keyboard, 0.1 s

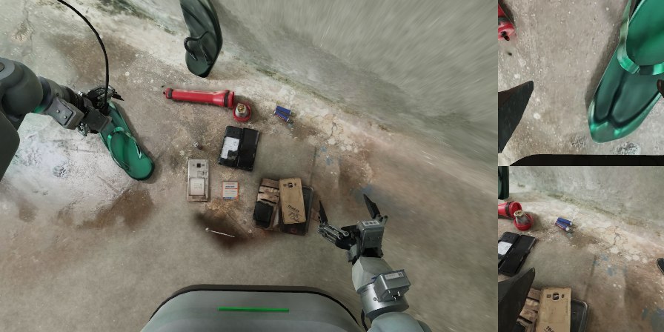R 199 672 -2, -12 58 80, 99 2 14, 101. L -396 789 229, 17 98 11, -59 19 -79, 101. Camera 908, -2 99 11, 100 2 0

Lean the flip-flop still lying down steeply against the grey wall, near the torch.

L> a8 f3 s5 i1 e3 j3
